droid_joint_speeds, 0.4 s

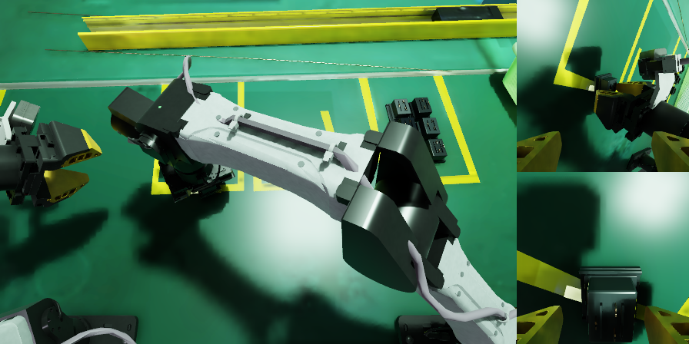R joints 60 142 126 -69 4 35, 262 118 33, 10 4 -99, 42 -91 1, 53. L joints 20 70 49 -59 46 -16, 242 270 150, 36 -63 -69, 36 -59 72, 60. Camera 52 13 563, 39 0 -92, 0 -100 0

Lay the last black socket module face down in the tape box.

[0.00, -0.01, -0.02, 0.01, 0.00, -0.01, 0.48, 0.00, 0.00, 0.00, 0.00, 0.00, 0.00, 0.36]
